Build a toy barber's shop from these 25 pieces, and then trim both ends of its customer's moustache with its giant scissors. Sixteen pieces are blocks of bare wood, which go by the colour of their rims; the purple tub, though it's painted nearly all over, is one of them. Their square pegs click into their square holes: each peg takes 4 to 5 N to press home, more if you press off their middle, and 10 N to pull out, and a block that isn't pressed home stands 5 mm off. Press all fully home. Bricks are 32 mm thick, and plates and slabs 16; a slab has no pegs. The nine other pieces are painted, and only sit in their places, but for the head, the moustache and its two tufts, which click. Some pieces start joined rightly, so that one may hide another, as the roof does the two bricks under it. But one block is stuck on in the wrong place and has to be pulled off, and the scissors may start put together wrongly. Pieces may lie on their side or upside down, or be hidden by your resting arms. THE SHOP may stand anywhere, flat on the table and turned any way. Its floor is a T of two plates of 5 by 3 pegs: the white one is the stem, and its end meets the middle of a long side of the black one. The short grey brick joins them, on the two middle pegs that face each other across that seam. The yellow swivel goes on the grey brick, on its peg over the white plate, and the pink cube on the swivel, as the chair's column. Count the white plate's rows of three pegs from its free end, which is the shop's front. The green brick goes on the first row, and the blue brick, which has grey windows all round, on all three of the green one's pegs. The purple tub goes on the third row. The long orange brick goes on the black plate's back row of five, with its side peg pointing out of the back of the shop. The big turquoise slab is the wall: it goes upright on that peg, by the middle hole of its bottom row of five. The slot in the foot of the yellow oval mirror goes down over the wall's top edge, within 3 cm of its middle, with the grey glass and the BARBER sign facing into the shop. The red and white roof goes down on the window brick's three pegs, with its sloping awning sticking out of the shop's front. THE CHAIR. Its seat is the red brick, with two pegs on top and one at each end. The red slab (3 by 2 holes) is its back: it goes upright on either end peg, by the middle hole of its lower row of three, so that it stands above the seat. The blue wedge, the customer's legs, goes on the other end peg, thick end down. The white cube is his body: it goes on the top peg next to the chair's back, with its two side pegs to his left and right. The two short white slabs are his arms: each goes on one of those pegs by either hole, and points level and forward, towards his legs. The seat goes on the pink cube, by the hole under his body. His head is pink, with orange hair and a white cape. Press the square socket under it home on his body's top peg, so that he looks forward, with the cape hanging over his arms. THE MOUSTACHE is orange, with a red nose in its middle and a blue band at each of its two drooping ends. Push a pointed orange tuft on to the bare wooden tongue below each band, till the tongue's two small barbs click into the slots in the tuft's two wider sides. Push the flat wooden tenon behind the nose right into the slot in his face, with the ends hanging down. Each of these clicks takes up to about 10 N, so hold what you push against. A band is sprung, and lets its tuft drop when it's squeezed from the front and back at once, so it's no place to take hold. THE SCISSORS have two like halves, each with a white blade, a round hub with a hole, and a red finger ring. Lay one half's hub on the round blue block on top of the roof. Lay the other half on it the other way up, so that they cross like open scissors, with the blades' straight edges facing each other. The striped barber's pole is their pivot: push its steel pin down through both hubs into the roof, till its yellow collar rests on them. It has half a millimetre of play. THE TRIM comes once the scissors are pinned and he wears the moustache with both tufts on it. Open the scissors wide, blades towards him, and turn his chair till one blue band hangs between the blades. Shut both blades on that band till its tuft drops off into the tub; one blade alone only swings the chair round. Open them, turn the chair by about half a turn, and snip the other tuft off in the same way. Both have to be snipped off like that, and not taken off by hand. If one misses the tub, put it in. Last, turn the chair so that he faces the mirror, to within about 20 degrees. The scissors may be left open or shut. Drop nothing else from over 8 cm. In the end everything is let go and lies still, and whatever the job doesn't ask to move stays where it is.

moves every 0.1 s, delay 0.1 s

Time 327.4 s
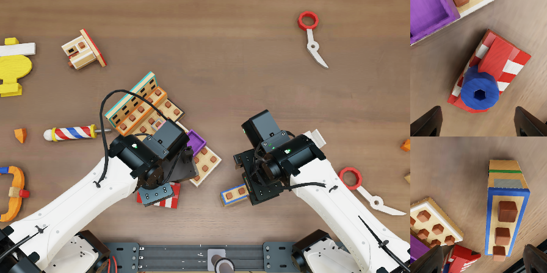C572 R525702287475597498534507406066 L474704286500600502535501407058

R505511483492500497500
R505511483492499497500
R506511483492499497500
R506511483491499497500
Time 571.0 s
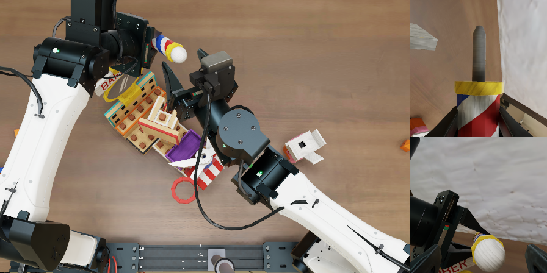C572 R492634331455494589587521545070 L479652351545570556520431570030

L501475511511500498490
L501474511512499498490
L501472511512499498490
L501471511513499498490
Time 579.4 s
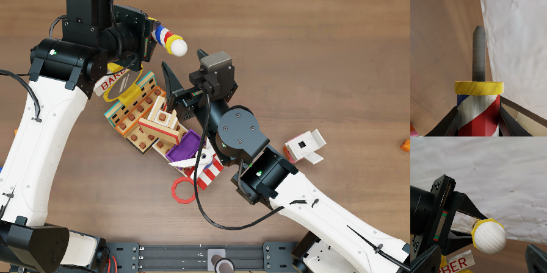C572 R492636331455495589587522545070 L479647353545564562518426564030

R495503513497499502500 L500498501
R493493512499499503500 L500498501
R492489512501499503500 L500498501
R493487511501499503500 L500498501
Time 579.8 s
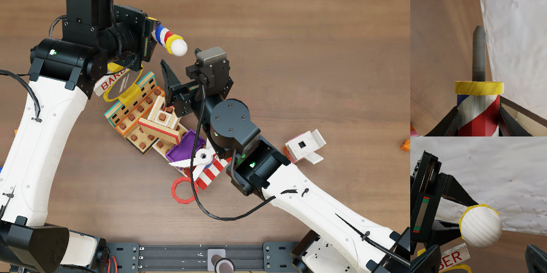C572 R490641335455500589587523544070 L479647353545564562518426564030

R495488509501499503500 L500498501
R496486508502499503500 L500498501
R495486508502499503500 L500498501
R495487509502499503500
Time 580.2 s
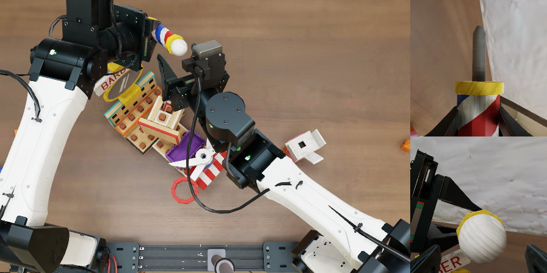C572 R489641338455501589587523544070 L479647353545564562518425564030

R495486508502499503500
R497486505502499503500
R498485503503499503500
R499485502503500503500
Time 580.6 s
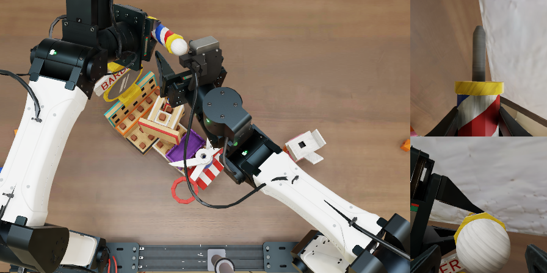C572 R488641340455501589587523544070 L479647354545564562518425564030

R499485502503500503500
R499485502503500503500
R499485502503500503500
R499485502503500503500
R499485502503500503500
R499487502502500503500
R500491501
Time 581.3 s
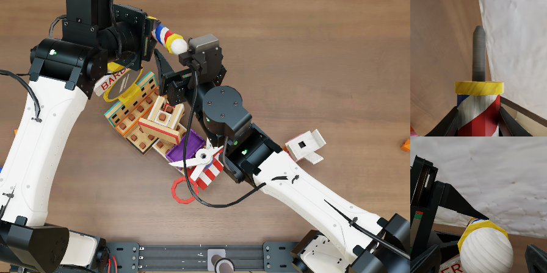C572 R488639340455500589586524544070 L479647354545564562518425564030

R500497501
hold
hold
R501500501500500500460
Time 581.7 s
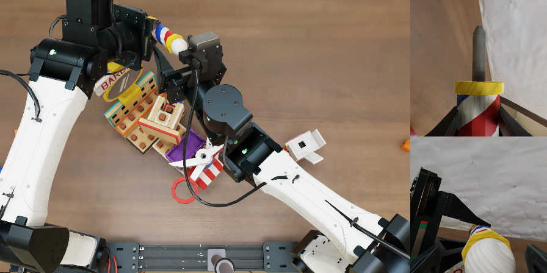C572 R488638340455498589586524544070 L479647354545564562518425564030

R501500501500500500460
R500500500500500500467
R499499499500499500484
R499499499500499500484
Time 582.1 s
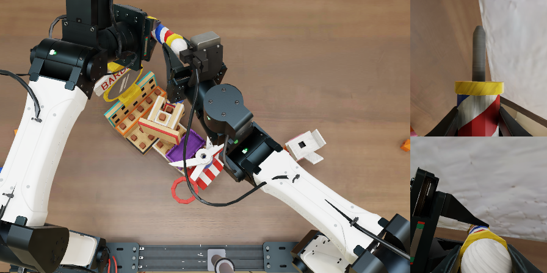C572 R488638340455498589586524544036 L479647354545564562518425564030

R499499499500499500484
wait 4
R500500500 L500499501501500500525
L500498502501500500525
L500499502501500500519
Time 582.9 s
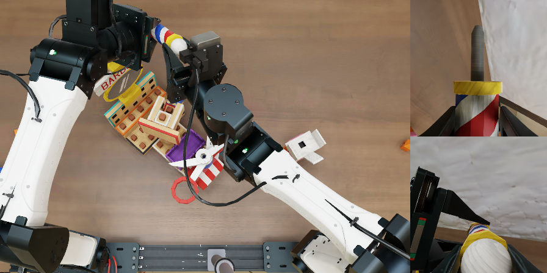C572 R488638340454499589586524545036 L479646354545563563518425563044

R501499501
R502498501 L493492490
R502498501 L486483480
R502498501 L487481478
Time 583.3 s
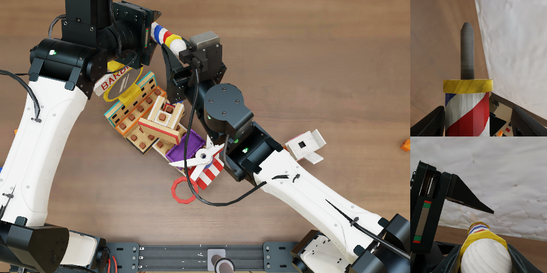C572 R487638340453499588586524545036 L479645354546562564518424562053

R502498501 L484488468499504502500
R502498501 L484500461499507504500
R501498500 L489514459503512506500
R501498500 L495522462507515508500
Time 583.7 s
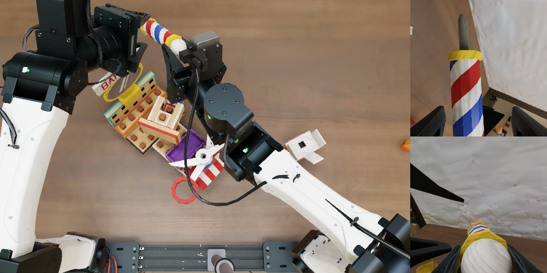C572 R488638340453499589586524545036 L475638345547559565520421558053

R504495494498500496490 L501523468512518509500
R507492488495498491490 L504519474516519509500
R510484482493495488490 L504518475518519509500
R512473476494493487490 L503517473518519509500
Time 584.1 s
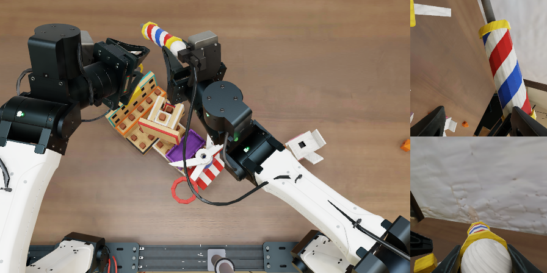C572 R488639340453505588586522545036 L474644333553556563534417545054

R513475471493490485490 L503518472517520510500
R512486468491488481490 L503519472517520510500
R512502466488487478490 L504521471516520510500
R512512465486487476490 L504523470516520510500
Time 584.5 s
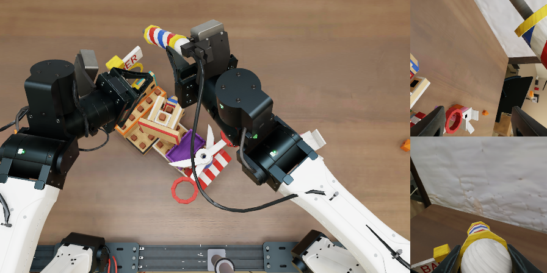C572 R490629334447513584584516551036 L475648324559551562546415525054

R512518464485486475490 L504523469516520510500
R512519464485486475490 L504523469516520510500
R513518465485486476490 L504527467512519510500
R512519466485486477490 L503530466509519510500
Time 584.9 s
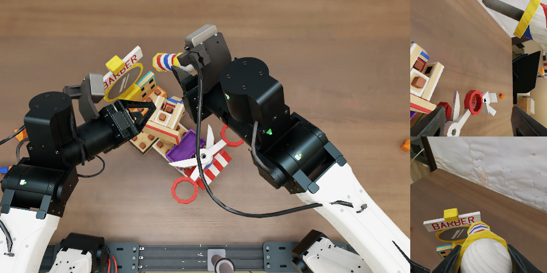C572 R493629325442535573580507560036 L475655314566546559556417502054

R509521475488489481490 L502526474505515508500
R507522472488488481490 L502526474505515508500
R506518468488487480490 L503527472507516508500
R508510465488485480490 L503529467509518509500
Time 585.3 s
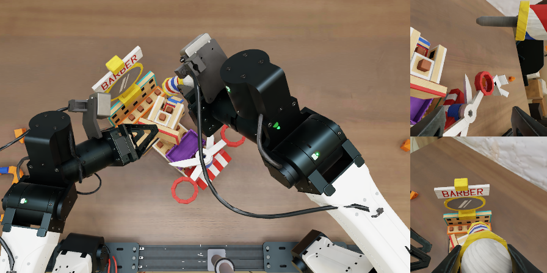C572 R495631317441552562573501568036 L476659306571545554561423484054

R510508464489485480490 L503529465511519509500
R513515463488485479490 L503526468510519508500
R513522463487485478490 L503526470509518508500
R513528465487486478490 L503524472507516507500
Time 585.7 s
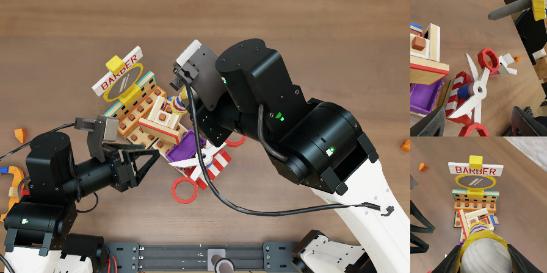C572 R497629309444567549563496577036 L476665296576543548563433460054

R513529467487486479490 L504523473505515506500
R513530473489489483490 L503521478503512505500
R512528479491491487490 L502518483500509503500
R510526484493493490490 L501517486499506502500
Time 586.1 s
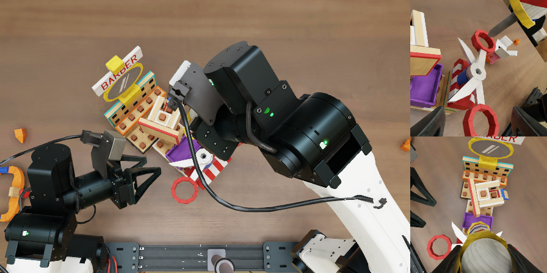C572 R499634303450578537555495583036 L477668290579543544561442447054

R508523486494494491490 L501515489497505502500
R507519488495495494490 L501513491496504501500
R507516490496496495490 L501512493495503500500
R506517490496496496490 L501511494495502500500
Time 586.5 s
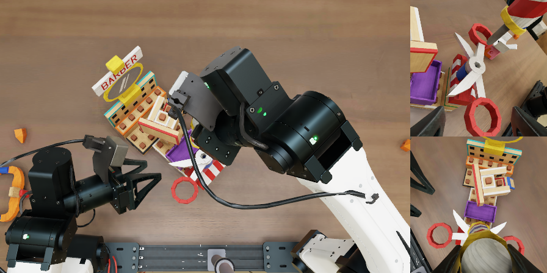C572 R500640300455584531551496586036 L477669288580543542560445442054

R506514491497496497490 L500511495494501500500
R505511491498497498490 L500511495494501500500
R504506493499497499490 L500511495494501500500
R504503494 L500511495494501500500
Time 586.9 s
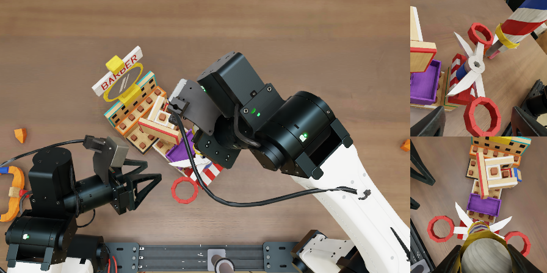C572 R501644299457586527549497587036 L477669287580543542560446441054

R503502495 L500511495494501500500
R504502495 L500511495494501500500
R504502494 L500511495494501500500
R504503494 L500510495494501500500
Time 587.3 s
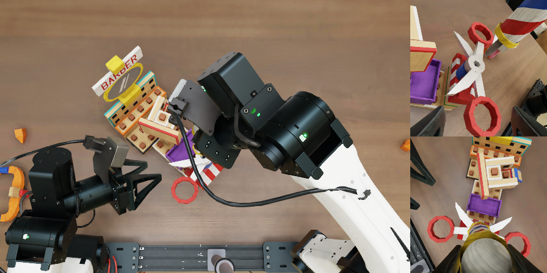C572 R501644299456586527549497587036 L477670287580543541560446441054

R504503494 L500510496495501499500
R504503494 L501507497496501499500
R504502494 L501505498497501499500
R504502494 L501504498
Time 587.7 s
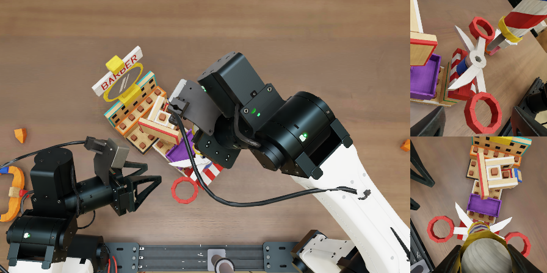C572 R501644299456586527549497587036 L477671287580545540560444443054

R504502495 L501504498
R503502495 L501504499
R503503496 L501504499
R503502496 L501504499
R503502496 L501504499
R503502496 L501504499
R503502496 L501504499
R503502496 L500503499
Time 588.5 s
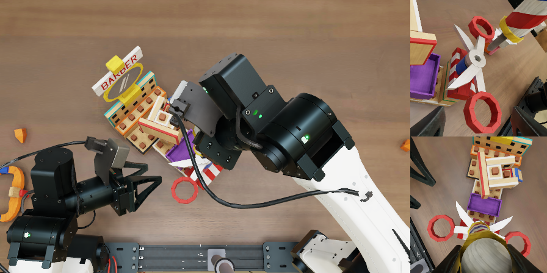C572 R501644299456586527548497588036 L477672286580545539559443443054

R503502496
R502502497
R501501498
R501502499
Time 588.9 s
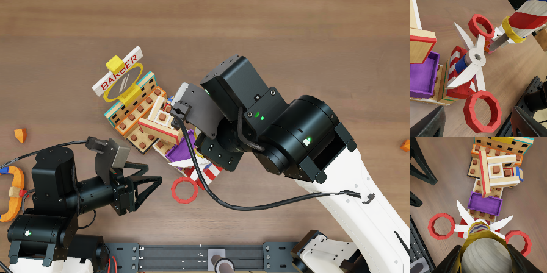C572 R502645298456586527548497588036 L477672286581545538559443443054

hold
hold
hold
hold
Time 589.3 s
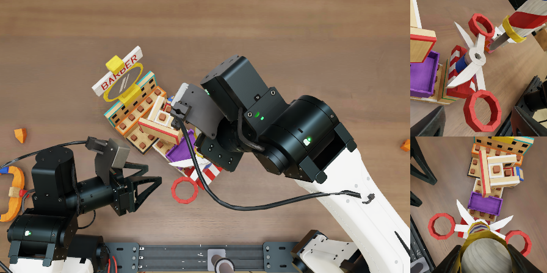C572 R502645298456586526547497588036 L477672286581545538559442443054

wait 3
R500503500
R500505500
R500506501500499500490
R499505502
R498504503502498502490
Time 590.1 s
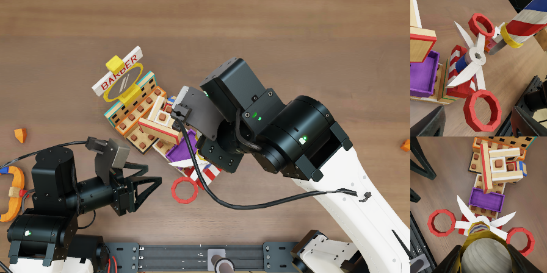C572 R502647297458587524547498588036 L477672286581545538559442443054

R496504504502498502490
R496503504503498502490
R495503504503498502490
R496501504502499502490
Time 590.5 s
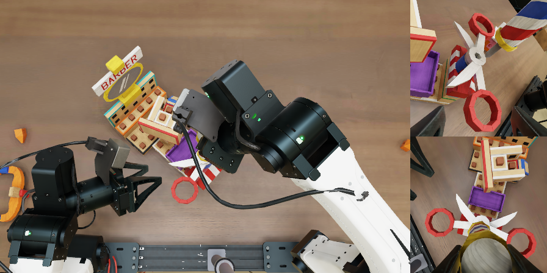C572 R503650298457587524546498589036 L477672286581545538559442443054

R496498503
R497497503
R497497503
R497497503
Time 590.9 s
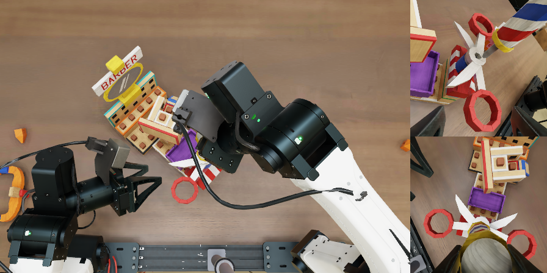C572 R502650298457587524545498589036 L477672286581545538559442443054

R497497502
R497497502
R497497502
R497497502
R497497502
R498498502
R498498501
R499498501
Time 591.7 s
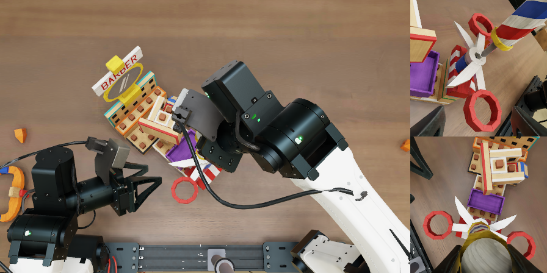C572 R502650298456586525545498589036 L477672286581545538559442443054

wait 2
R499501501
R499503502501499501490
R499503502
R500502501
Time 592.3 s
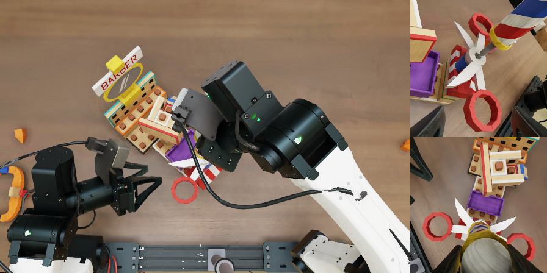C572 R502650299456586525545497589036 L477672286581545538559442443054

hold
hold
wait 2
R501501500
R501502501500500499490
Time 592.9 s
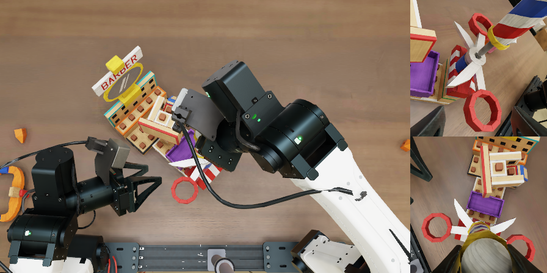C572 R501651299455586525544497590036 L477672286581545538559442443054

R501502501
R501502501
R501502501
hold
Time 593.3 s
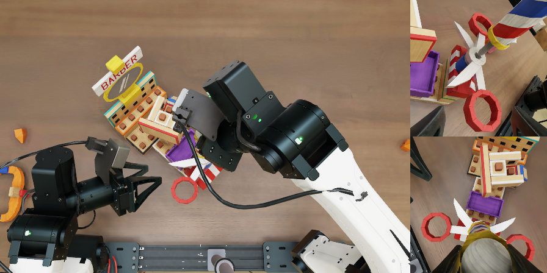C572 R502651299455586525544497590036 L477672286581545538559442443054

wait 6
R499502499
R498503499
R499504499
R499504500
R499504500
R499504500
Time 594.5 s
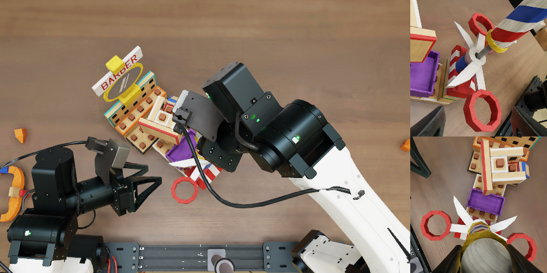C572 R502652299456586524544497590036 L477672286581545538559442443054

R499504500
R500503500
hold
R500498499
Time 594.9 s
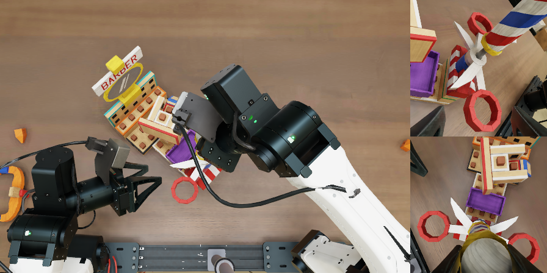C572 R502655299456587524544498590036 L477672286581545538559442443054

R499497499
R499497499
R499497500
R499497500
R499497500
R499497500
R499497500
R499497500
R499497500
R499497500
R499497500
R499497500
hold
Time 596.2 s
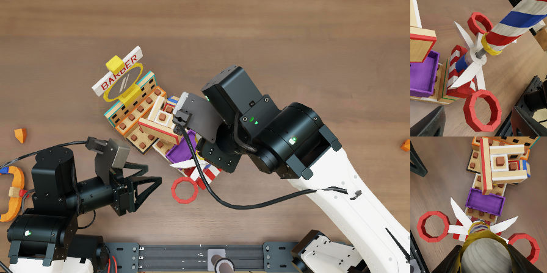C572 R502655299456586525544497590036 L477672286581545538559442443054

hold
hold
hold
hold
